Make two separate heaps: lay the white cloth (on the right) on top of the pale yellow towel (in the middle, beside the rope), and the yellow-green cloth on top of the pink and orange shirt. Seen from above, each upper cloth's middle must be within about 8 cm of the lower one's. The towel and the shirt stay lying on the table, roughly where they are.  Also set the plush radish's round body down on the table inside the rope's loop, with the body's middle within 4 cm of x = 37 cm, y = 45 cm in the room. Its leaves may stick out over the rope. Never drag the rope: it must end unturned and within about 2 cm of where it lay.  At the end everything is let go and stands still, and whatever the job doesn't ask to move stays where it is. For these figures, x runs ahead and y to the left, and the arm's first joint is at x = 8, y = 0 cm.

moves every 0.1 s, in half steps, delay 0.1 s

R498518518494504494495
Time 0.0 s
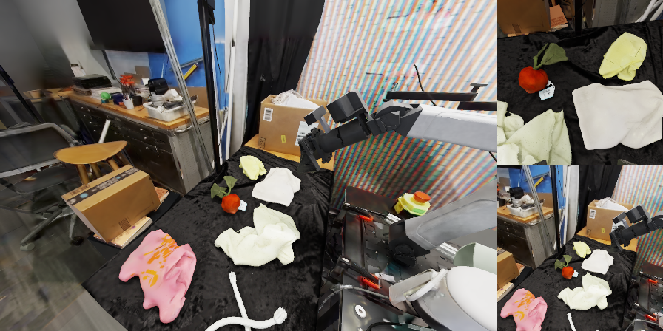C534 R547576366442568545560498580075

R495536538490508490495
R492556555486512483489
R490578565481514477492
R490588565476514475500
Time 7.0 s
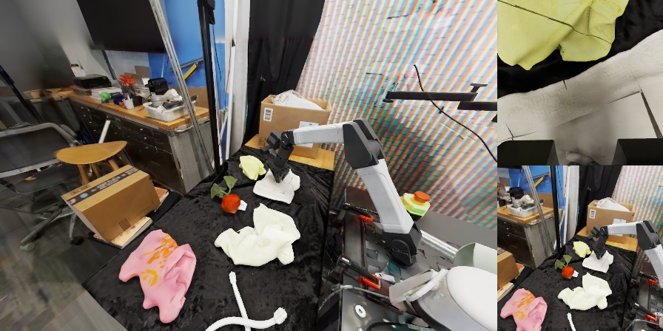C534 R541630406483597518578502562013

R501478504504500499490
R500440503507500502490
R501402501508500503490
R500364500511500506490
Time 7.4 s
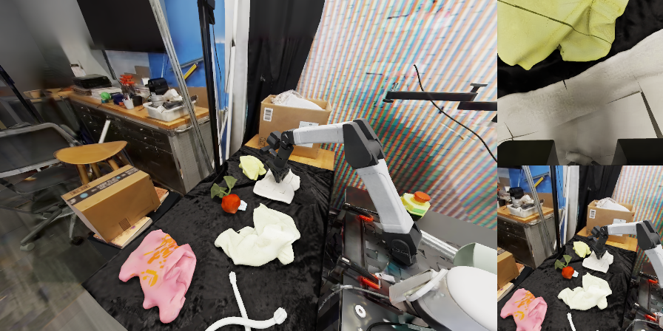C534 R541630406483597518578502562013

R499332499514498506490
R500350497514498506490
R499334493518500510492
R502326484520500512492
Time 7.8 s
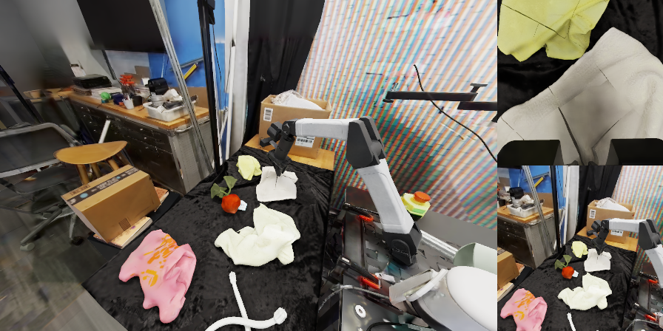C534 R541619407482597519578502562006

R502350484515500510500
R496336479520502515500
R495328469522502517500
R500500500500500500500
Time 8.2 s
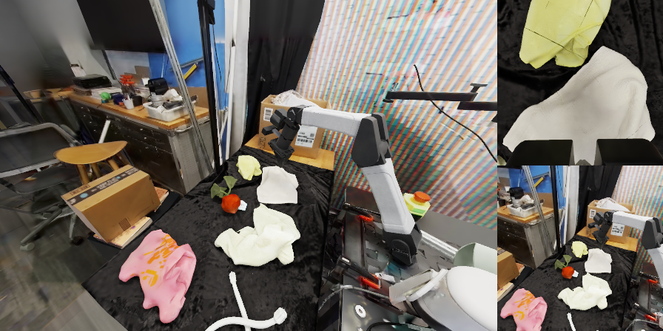C534 R540605407479595524579502562000

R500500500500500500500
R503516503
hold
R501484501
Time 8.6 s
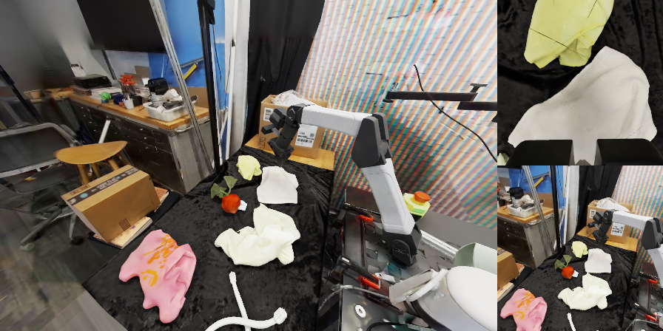C534 R539605407479595523579503562000

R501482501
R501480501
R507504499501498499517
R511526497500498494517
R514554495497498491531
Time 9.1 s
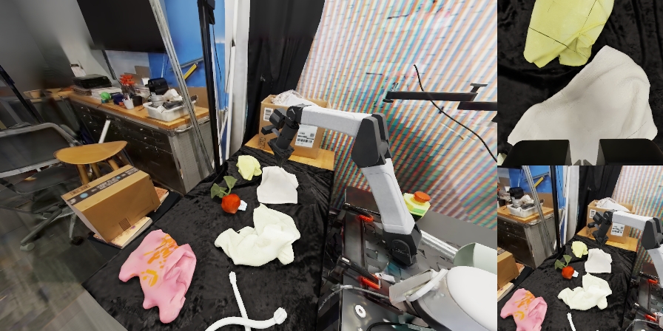C534 R540607406480595522579502562011

R513568499497496491514
R507550507503496494508
R501548513506496497500
R500552517507496499500
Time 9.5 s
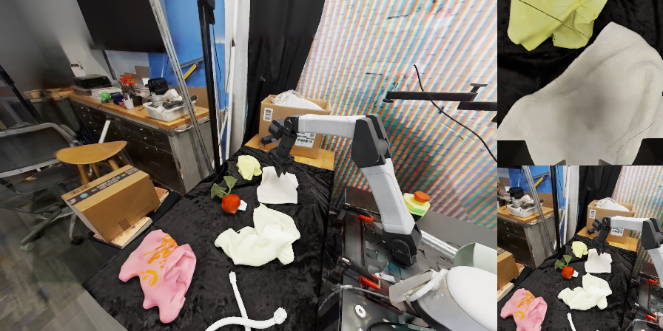C534 R542616403484597517579502561034

R500544517507496499500
R501542516506496497500
R498538518507496499500
R500540517507496499500
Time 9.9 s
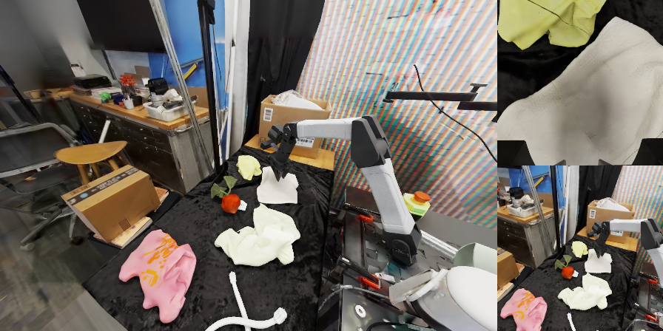C534 R542622404483597518579502562034

R503538511506496497500
R503534511504496496500
R503530511504496496500
R503528511504498496500
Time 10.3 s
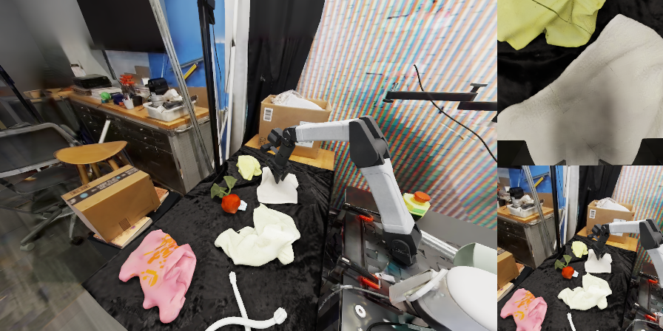C534 R541626404483597518579502562034

R504530510504498496500
R505532509504498496500
R505528509
R505522509
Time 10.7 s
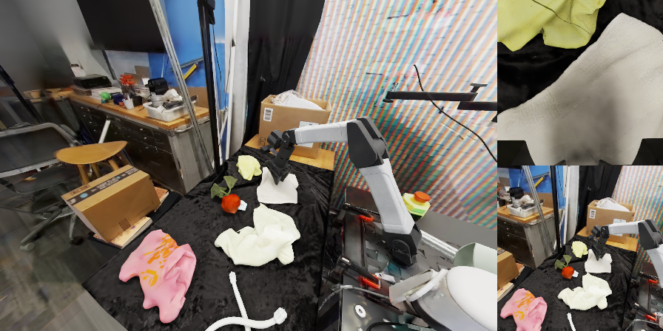C534 R541629404482597519579502562034

R505516509
R504514507
R506514506
R506514506
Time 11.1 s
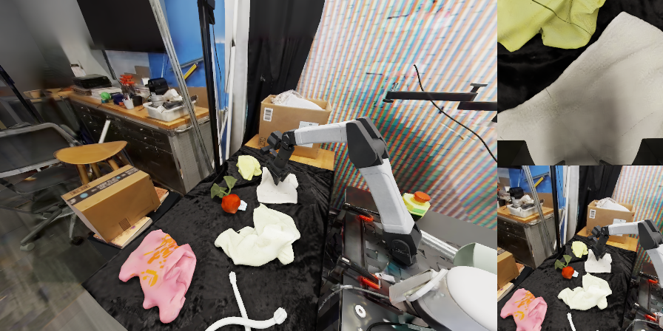C534 R541630405482596520579502562034

R507514504
R506512503
R506510503
R506508500
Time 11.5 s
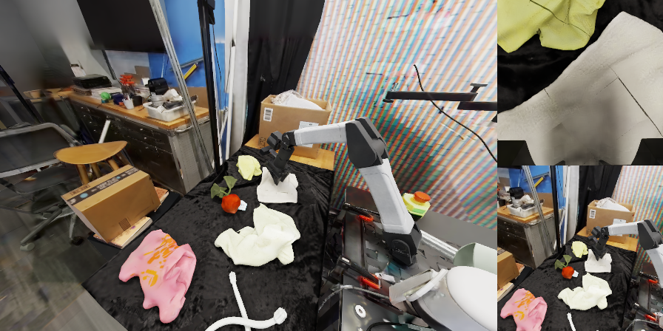C534 R541630405483596520578501562034

R504506499
R504506499
R504504499
R504504499
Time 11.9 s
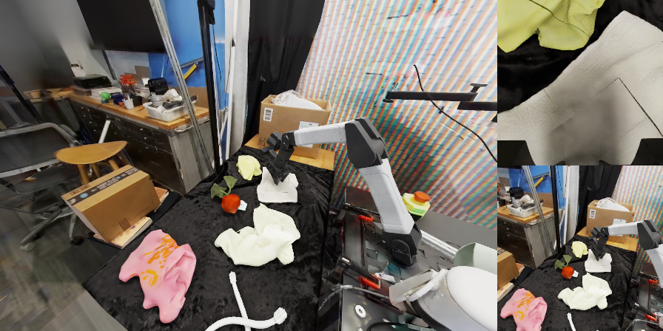C534 R541631406483596521578500563034

R503504497
R503504497
R503504497
hold
R503502497497500500466
R503502497497500500466
R499502496496500501480
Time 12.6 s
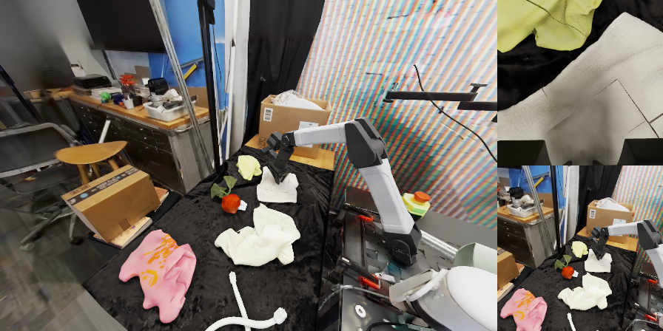C534 R542631407484596522578498563015

R502502490494500500492
R502500490494500500492
R502500490494500500492
R502500490
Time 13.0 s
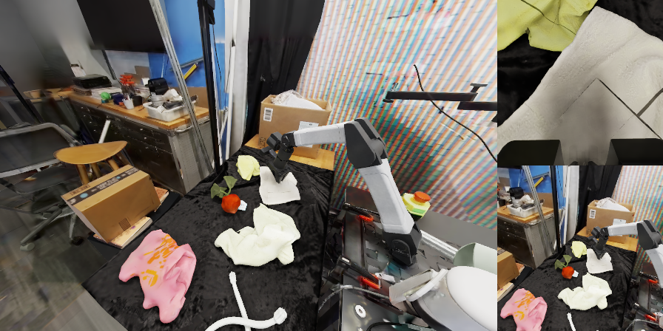C534 R542631407484596523578498563009

R502500490
R502498490
R503498492
R502498493
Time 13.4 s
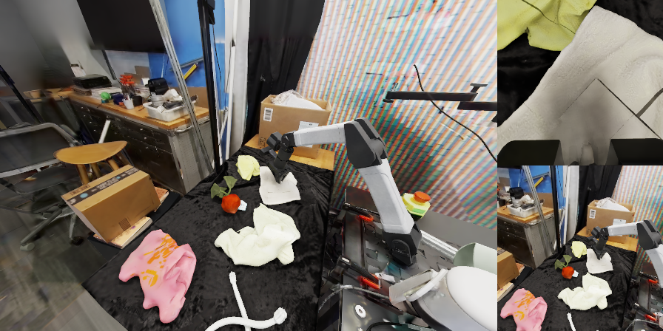C534 R542631407484596523578498563009

R502498493
R499498496
hold
hold
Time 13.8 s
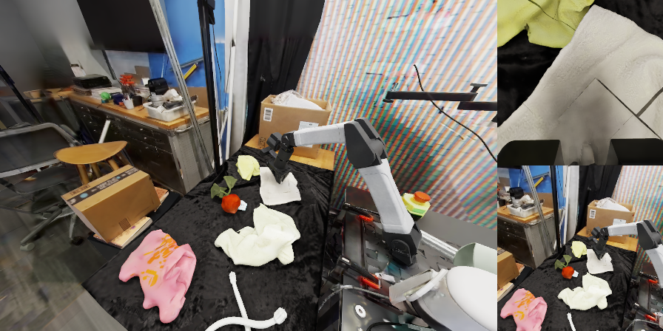C534 R542631406485597521578499563009

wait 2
R496498501
R497498503
R497498503
R497498503
R497498503
R497498503
R497498503
R497498503
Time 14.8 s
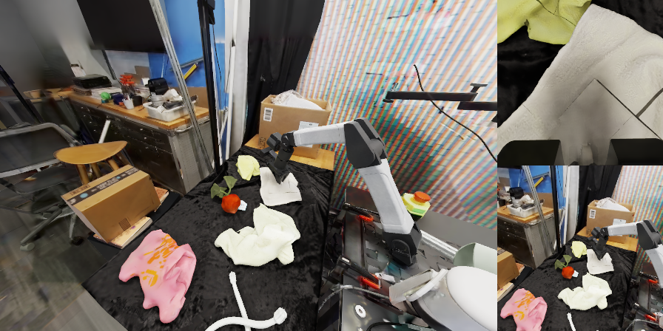C534 R542631405485597520578499563009

R497498503
R497498503
R497498503
R497498503
R497498503
R497498503
R497498503
R496476501
R497454500503500503492
R496418499506498506492
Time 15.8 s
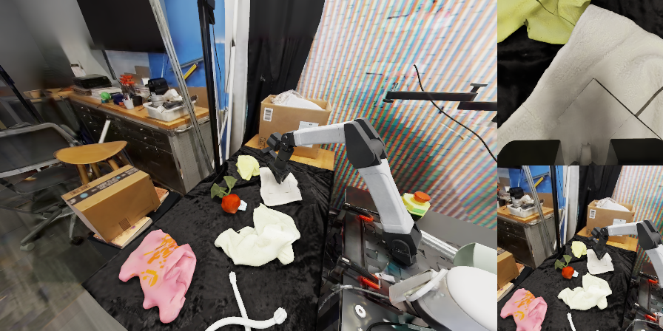C534 R542631405485597520578499563009

R496384499510498507492
R493350501514498509492
R490320507520498512492
R491340508521498513492
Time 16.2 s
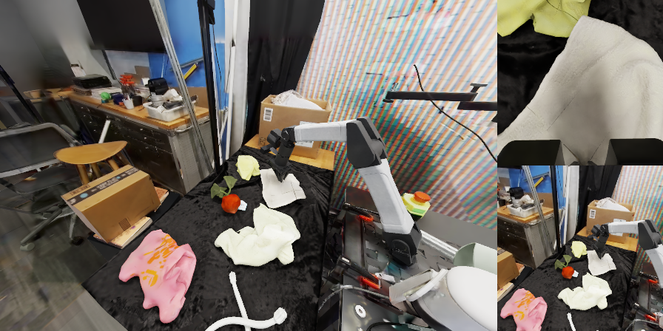C534 R543625404487598516578500563008

R493334501524498516492
R496332490522496515492
R495322483527494516492
R492348486525494515492
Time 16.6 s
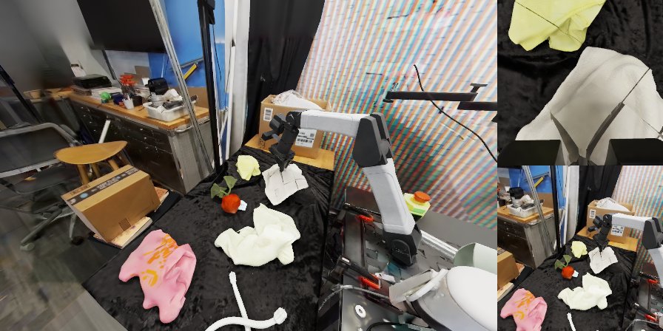C534 R542609405483596520578501563008

R492340477528490518492
R489332469532488519492
R492360474528488518492
R491344470534486520492
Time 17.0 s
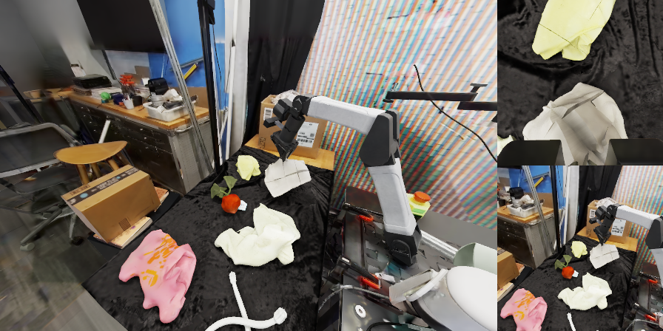C534 R541594402477594526576500565008

R489334466539484523492
R492358474534486520492
R492348469538484522492
R495358472536486521492
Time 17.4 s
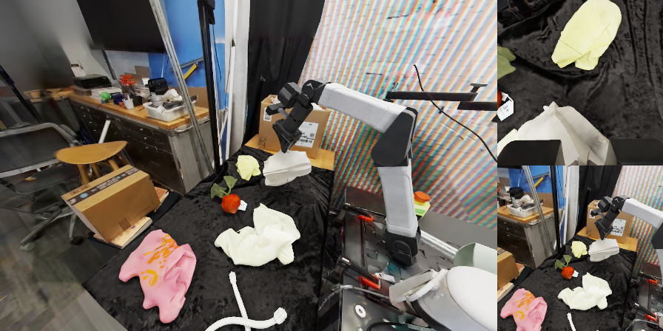C534 R539581398470590532572500569008

R498368472535486519492
R502388476529490516492
R506408486524492513492
R509424492521496510492
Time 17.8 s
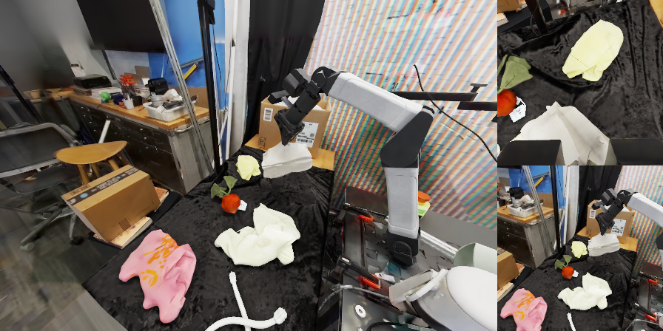C534 R537571395463585537569499572008

R510432493520496509492
R509436492520496509492
R510436493520496509492
R507438493517496509492
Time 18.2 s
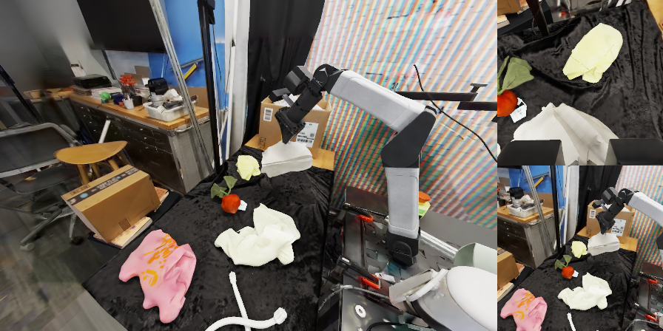C534 R537569395462585538568498573008

R506450494515498507492
R501470499510500504492
R500492503
R497508508
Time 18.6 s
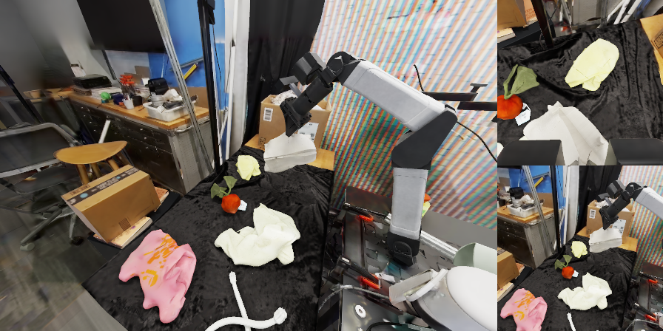C534 R538561393458580542567496574008

R498512510
R497512508
R496512507
R496512507
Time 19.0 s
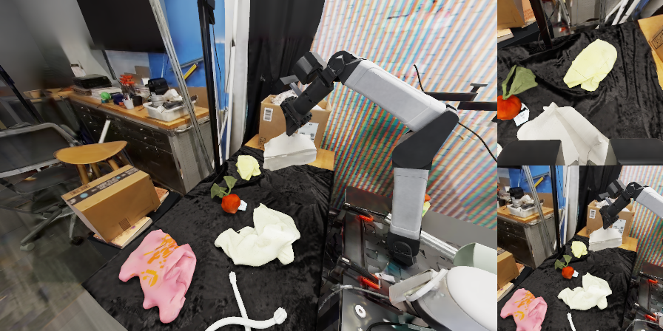C534 R538561393458580543567495574008

R496510507
R494510506
R494510506
R496510504
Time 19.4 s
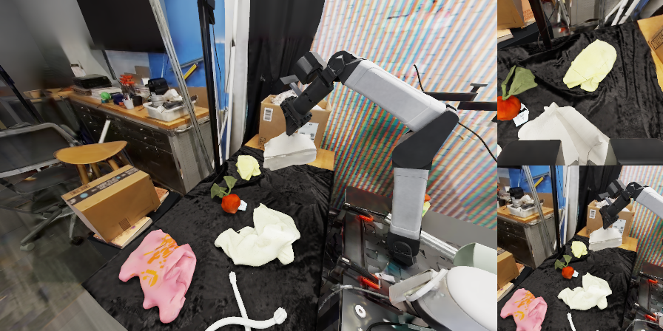C534 R538561393458580544567495574008

R496508504
R499504501
hold
hold
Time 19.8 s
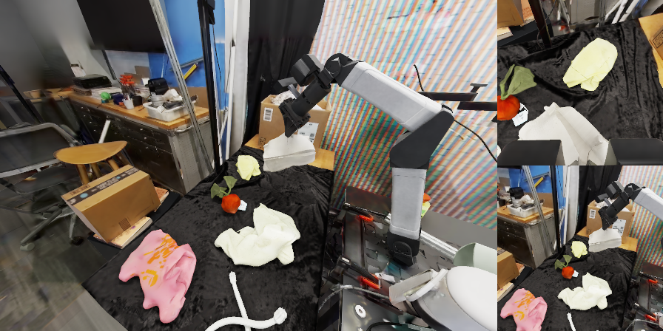C534 R538562394459580543567495574008

hold
hold
hold
hold
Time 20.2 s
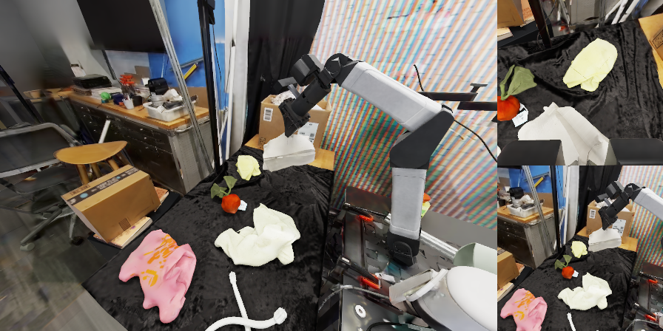C534 R538562394459580543567495574008

hold
hold
hold
hold
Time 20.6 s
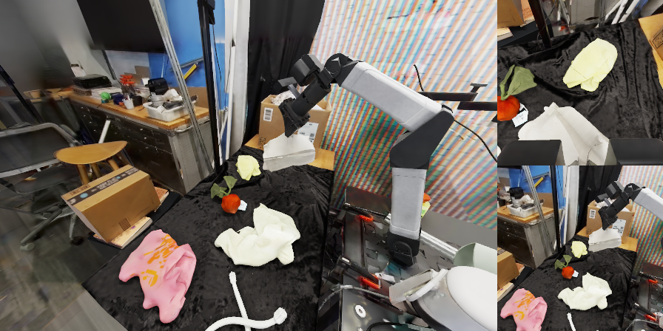C534 R538562394459580543567495574008

hold
hold
hold
hold
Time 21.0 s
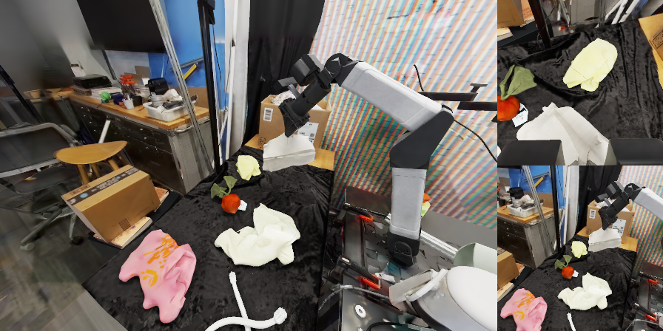C534 R538562394459580543567495574008

hold
hold
hold
hold
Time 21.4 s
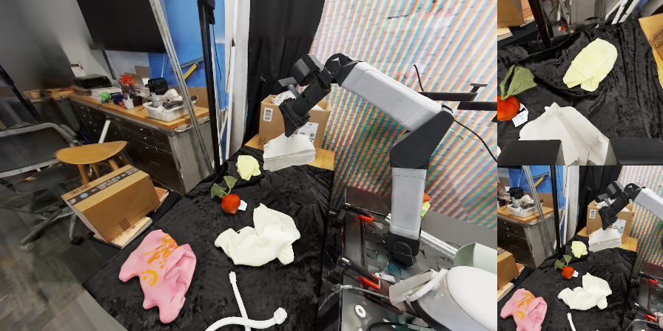C534 R538562394459580543567495574008

hold
hold
hold
hold
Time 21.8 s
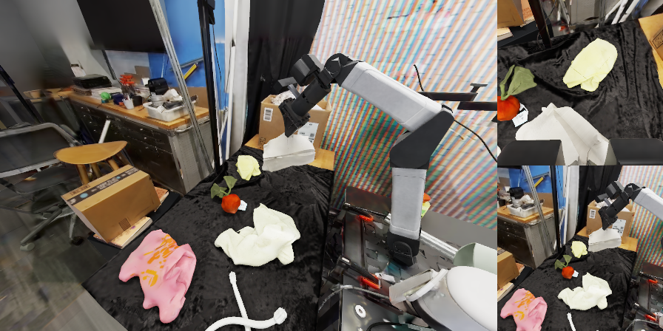C534 R538562394459580543567495574008

hold
hold
hold
hold
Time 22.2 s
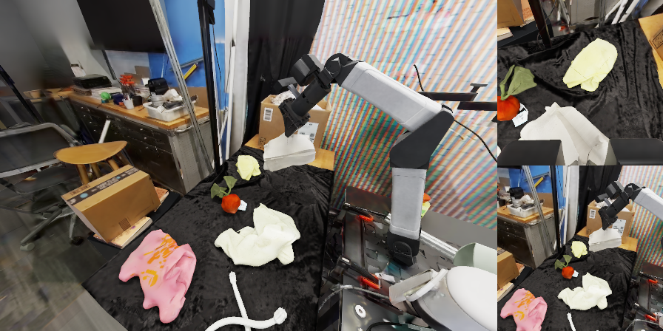C534 R538562394459580543567495574008

hold
hold
hold
hold
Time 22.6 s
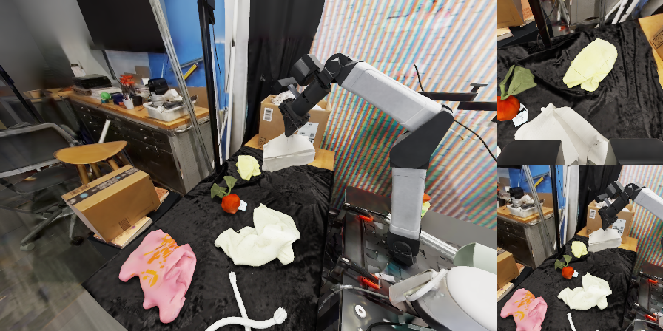C534 R538562394459580543567495574008

hold
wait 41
R492502480500492497493
R485502462501484496493
R476502434502474493493
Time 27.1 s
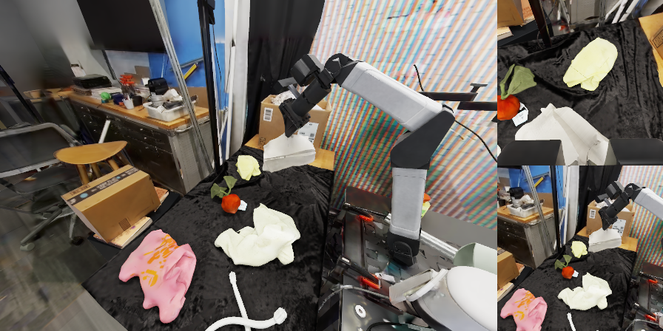C534 R538563393459581542567495574008

R466500419504466490493
R469498427506466492493
R472502427507464490493
R476506429507464487493
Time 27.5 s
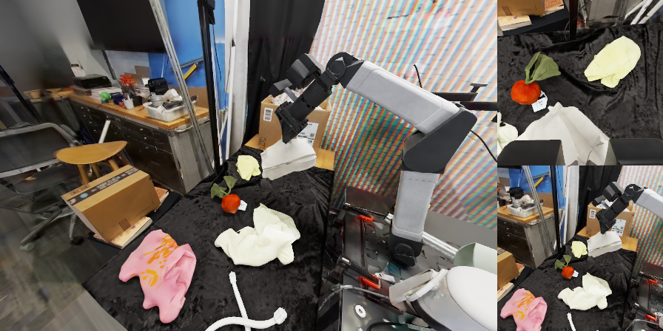C534 R533563380455582536556494583008

R476506437507466487493
R473506432507464487493
R477508427509462486493
R486508436507466487493
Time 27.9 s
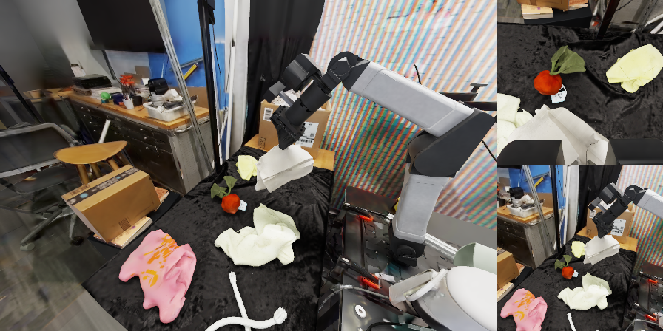C534 R527563369452582530541491591008

R484508432509464486493
R484506432509462486493
R488508439507466485493
R487514432507464482493
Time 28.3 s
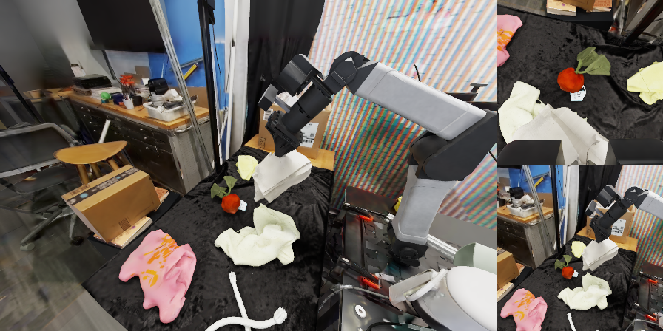C534 R523563357449583523524487596008

R490518429507462482493
R491518439507468482493
R491534442507468479493
R491554445508468476493
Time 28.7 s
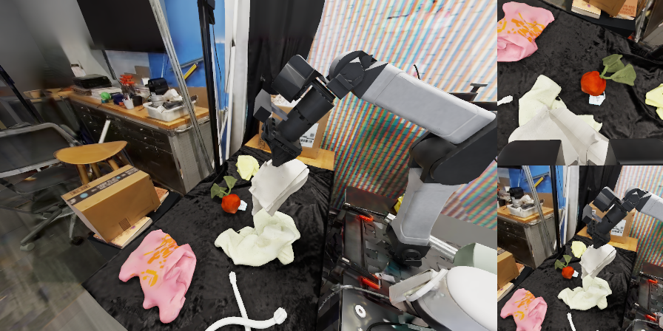C534 R519563346448584517507485599008

R492562452506472475493
R494582465505476473493
R490590481503482477493
R489594491503486477493
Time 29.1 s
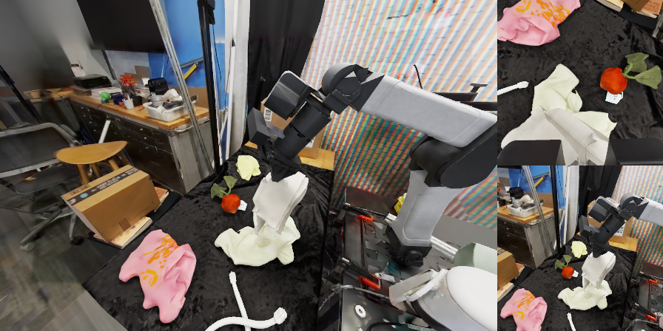C534 R519571337454588511493485599008

R486594497502490482493
R479592498503490486493
R479594501502492484493
R483600500500492483493
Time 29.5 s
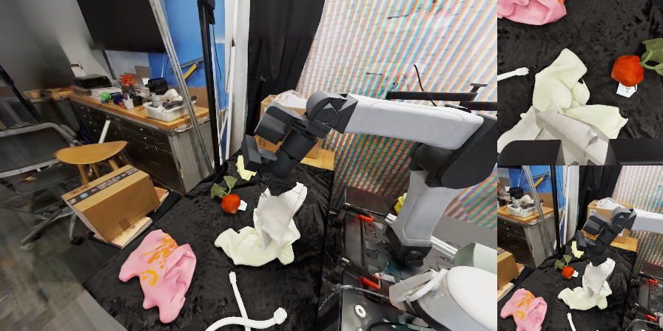C534 R520583336462592509490486599008

R482604498502492482493
R484612498499492479493
R489610497499492479493
R499608496499492476493
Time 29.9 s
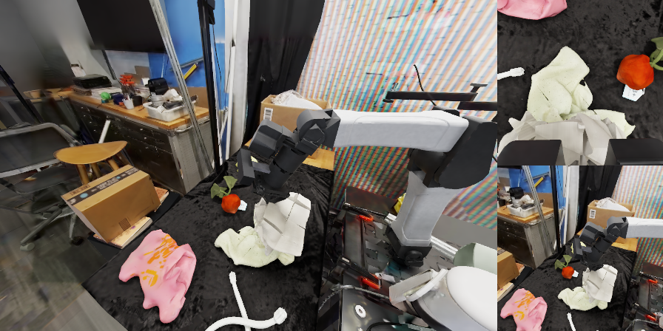C534 R517591337462592509490486598008

R513608493498492472493
R521606491496492467493
R531598489496492465493
R540598487495494463493
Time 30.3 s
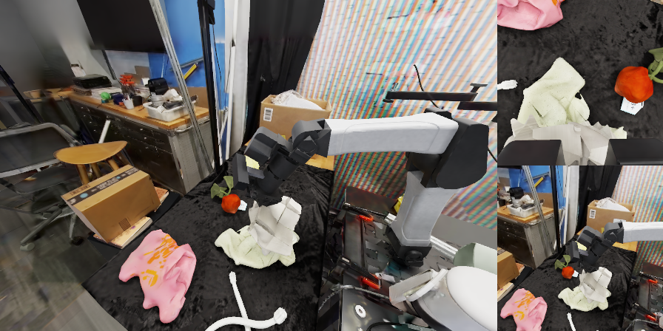C534 R512596338457590510490484598008

R546600484495494460493
R548602484494494459493
R551602484494494459493
R548598484494494462493
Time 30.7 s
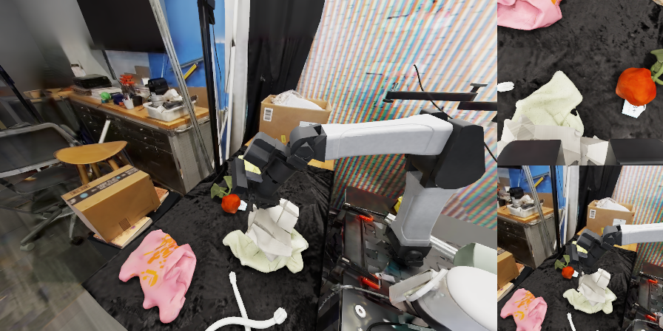C534 R511599338457589511490483598008

R538582485495494466493
R523556489496494476530
R517544489498494480530
R517542489498494480526
